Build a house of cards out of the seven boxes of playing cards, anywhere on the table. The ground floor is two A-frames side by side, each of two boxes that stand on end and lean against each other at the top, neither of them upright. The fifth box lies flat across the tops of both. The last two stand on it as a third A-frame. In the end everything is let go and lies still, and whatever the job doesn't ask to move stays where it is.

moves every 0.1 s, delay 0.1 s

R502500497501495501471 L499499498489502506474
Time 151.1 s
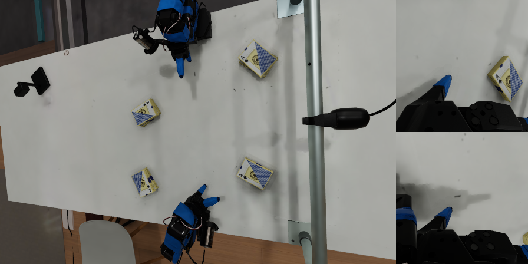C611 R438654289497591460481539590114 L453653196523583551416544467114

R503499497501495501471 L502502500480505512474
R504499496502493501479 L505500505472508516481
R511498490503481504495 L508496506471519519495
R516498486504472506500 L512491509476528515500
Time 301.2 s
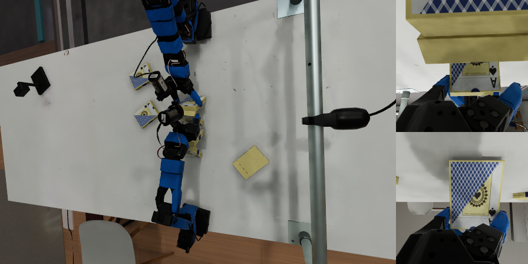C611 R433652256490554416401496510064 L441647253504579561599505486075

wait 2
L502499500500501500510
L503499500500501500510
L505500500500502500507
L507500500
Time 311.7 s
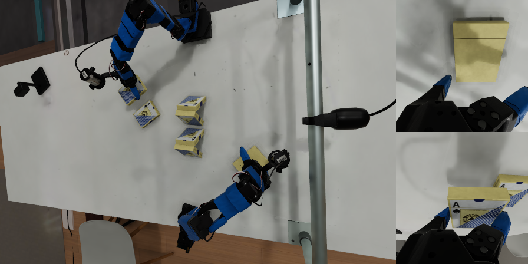C611 R381651275453582467438496578065 L492657215512599510562501422084

R506455468492489510490
R509455469491488510490
R504462478491492510490
R506462480491492510490
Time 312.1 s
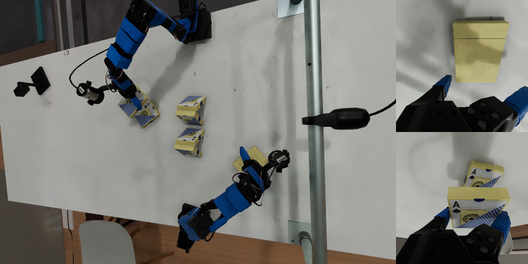C611 R387644264459582460426496567065 L492657215512599510562501422084

R511459477491490509490
R507461479489493509490
R510465480489493508490
R517466479491489507490
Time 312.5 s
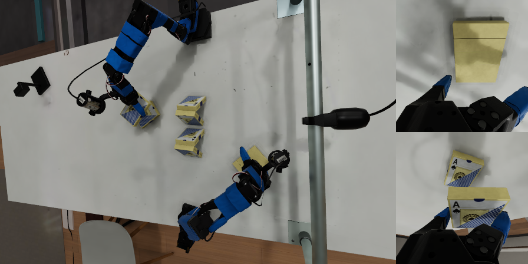C611 R393639258464582455419496558065 L492657215512599510562501422084

R513466480490491508490
R514469482489491507490
R521473481489489507490
R521473481489489506490
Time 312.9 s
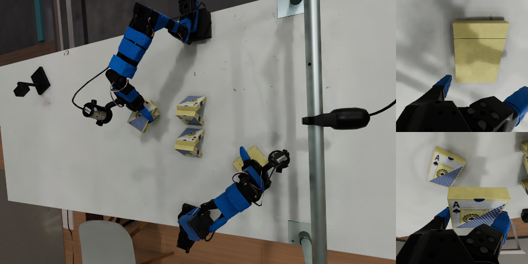C611 R402638252472583452411496546065 L492657215512599510562501422084

R522475483489490505490
R525475482489488505490
R525475484489488505490
R524476486489489504490
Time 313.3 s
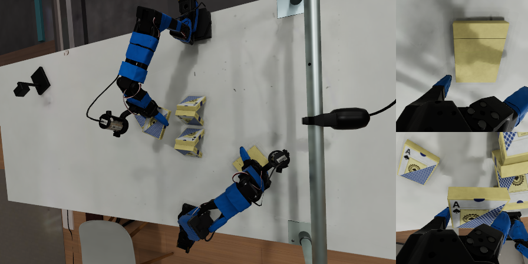C611 R414638247481584449405496530065 L492657215512599510562501422084

R525476486488489504490
R522476487488491503490
R517479490490493502490
R514480491490493502490
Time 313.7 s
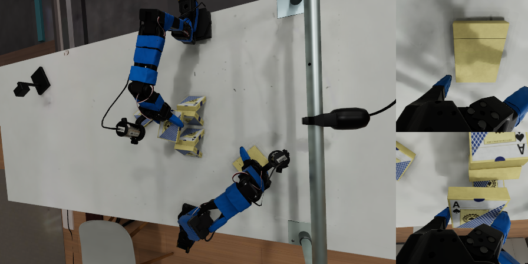C611 R425639244489584448401496516065 L492657215512599510562501422084

R512478491489494502490
R507477491488496502490
R504479492489497502490
R502481493490498502490
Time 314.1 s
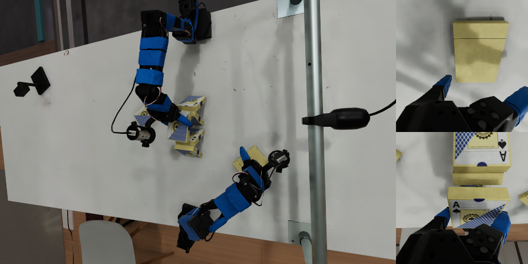C611 R430640243493585449400496508065 L492657215512599510562501422084

R502481492491498501490
R501479492490499501490
R499479491489499502490
R498480491489499502490
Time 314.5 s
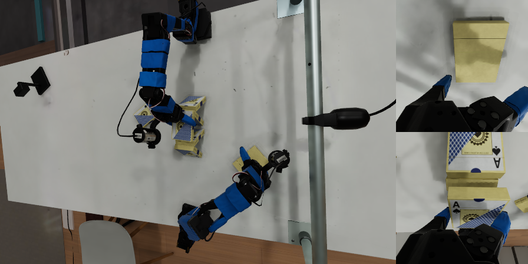C611 R432643244494587452400497506065 L492657215512599510562501422084

R498479492489500501490
R498478492489500501490
R497478492489500502490
R497478491489500501490
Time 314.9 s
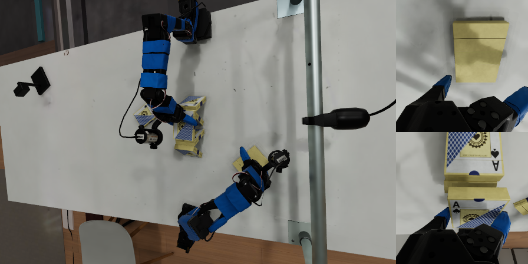C611 R433644244495588453400497505065 L492657215512599510562501422084

R497476491488500501490
R497474491487500502490
R496474490486500502490
R496474490487501501490
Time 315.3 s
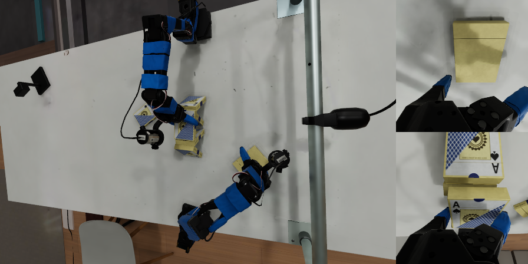C611 R433644244495589454400497505065 L492657215512599510562501422084

R497479493490501501490
R497488496494500501490
R498494498497500501490
R500496499
